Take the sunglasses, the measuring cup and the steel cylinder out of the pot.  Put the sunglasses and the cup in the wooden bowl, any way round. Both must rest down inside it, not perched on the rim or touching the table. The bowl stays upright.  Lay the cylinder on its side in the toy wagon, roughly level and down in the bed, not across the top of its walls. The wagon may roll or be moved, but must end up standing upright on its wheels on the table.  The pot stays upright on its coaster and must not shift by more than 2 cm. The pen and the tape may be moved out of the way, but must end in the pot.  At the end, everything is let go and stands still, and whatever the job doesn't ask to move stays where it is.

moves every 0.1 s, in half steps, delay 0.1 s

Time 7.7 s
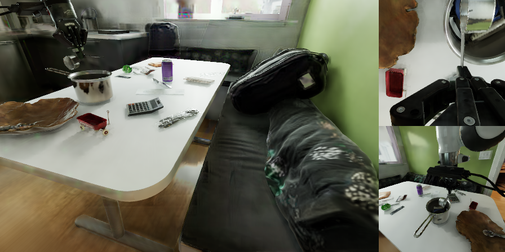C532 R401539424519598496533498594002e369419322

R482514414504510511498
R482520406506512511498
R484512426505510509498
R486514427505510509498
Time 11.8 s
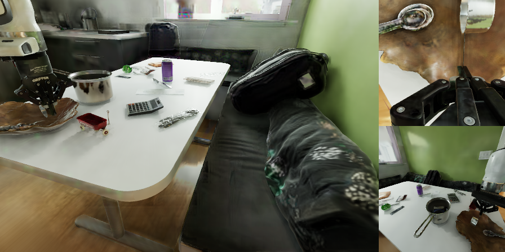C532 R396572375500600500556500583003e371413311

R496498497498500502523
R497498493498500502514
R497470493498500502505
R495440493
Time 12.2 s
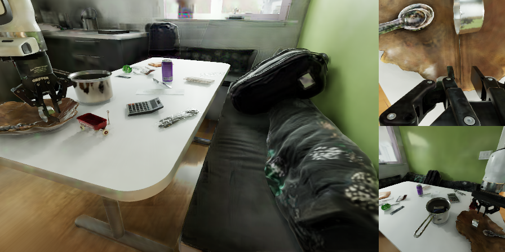C532 R396572374500600500557500582028e370413310

R495414519493492503500
R494394546491486503500
R494404570491482503500
R494426584492480501500
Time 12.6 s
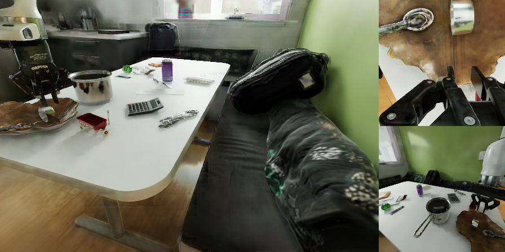C532 R396562378498600497554504584028e369411306

R495450586490480500500
R497470589490480500500
R502484594490480500500
R506492596490480500500
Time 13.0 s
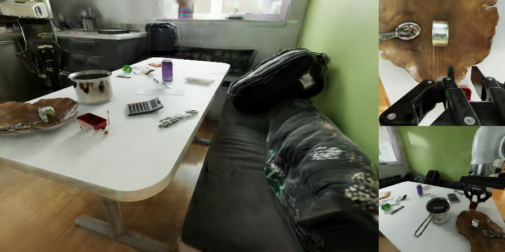C532 R394552391497600494546506589028e368411306

R508502572490486500500
R507504576490486498500
R506504580490486498500
R506500592490482498500
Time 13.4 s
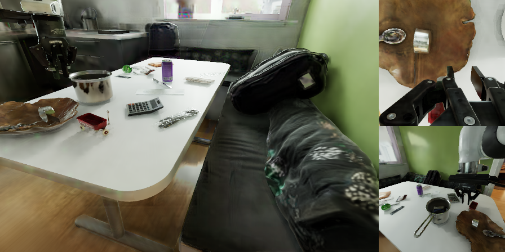C532 R394551402496600491539509591028e369415314

R507500576492486499500
R508504581492486499500
R510506585492484499500
R510508595492484499500
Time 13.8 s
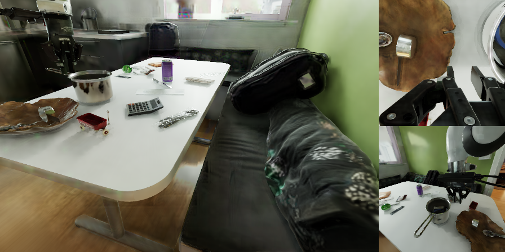C532 R393549414496599489533512594028e371419322

R510508581494486497500
R510516585494486497500
R511524587492484497500
R510526593492484497500
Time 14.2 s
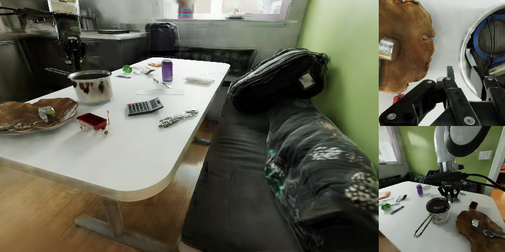C532 R393550426495599488527513595028e372425331

R512526583494486497500
R512538563494490497500
R513546543497492495500
R512548526497494495500
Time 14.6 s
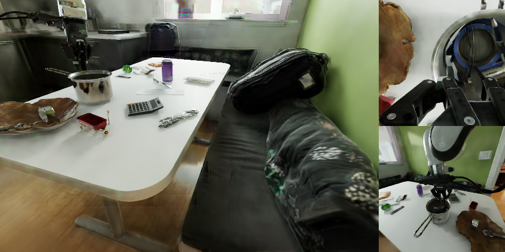C532 R392553436495599486521515597028e374433339

R511544518499494494500
R509536516499496494500
R511530518501496494500
R511526518503496494500
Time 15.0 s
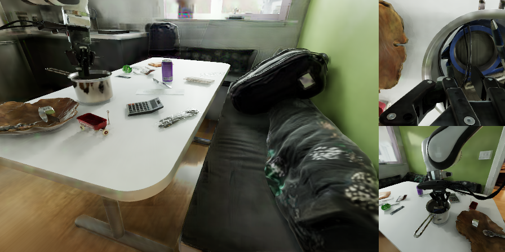C532 R392559437494599484520516597028e374437342

R511524518503496492500
R511524518503496492500
R509524516503496494500
R509520516503496494500
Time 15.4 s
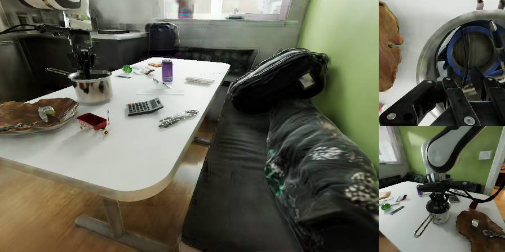C532 R392562438494599485519516597028e375439343

R510514514501498494500
R510510512501498494500
R510506512501498494500
R510506510501498494500
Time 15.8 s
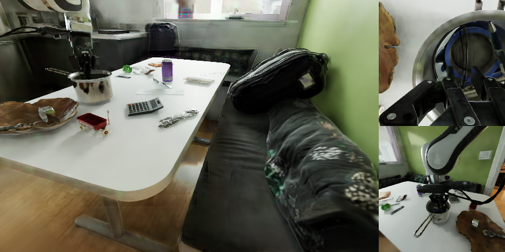C532 R392563439494599485518516597028e375440344

R511506508501498494500
R509506506501498494500
R505504505
R501502504
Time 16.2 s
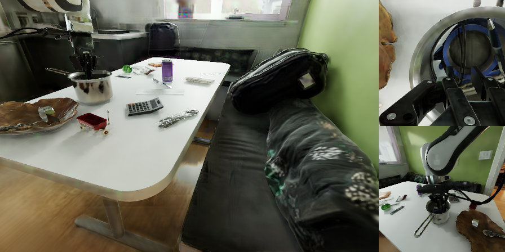C532 R393564440496599485517515597028e375441345

hold
hold
hold
hold
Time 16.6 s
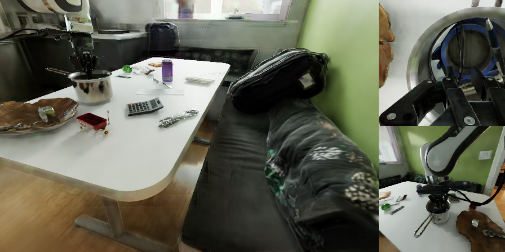C532 R393564440497599485517515597028e375441345

hold
hold
R504522503502498498500
R507544507504494499500
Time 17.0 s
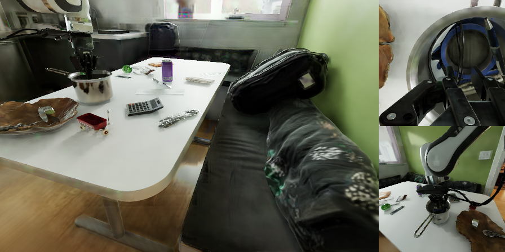C532 R394564441498599486518514597028e375442345

R504554503502494498500
R501556496
R499546494
R499536496
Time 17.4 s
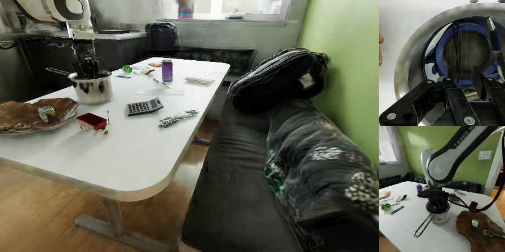C532 R394571441499599487517513598028e375444347

R501526496500496502500
R501522494
R501514494
R499508492498498502500
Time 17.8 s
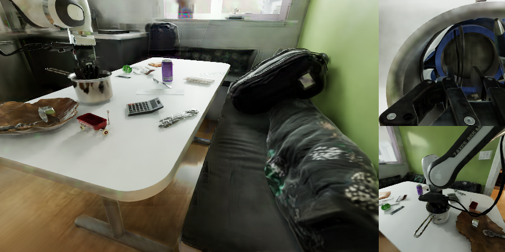C532 R394575441499599487516513598028e375446348

R501504492
R501500492
R501500494
R501500494
R501500494500498502472
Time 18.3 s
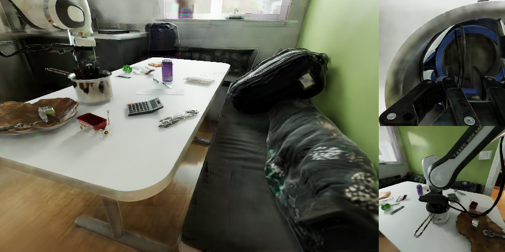C532 R394576440499599486516514598028e375447348

R501500494500498502472
R501498492498498502475
R500498490498498502485
R500486490498498502495
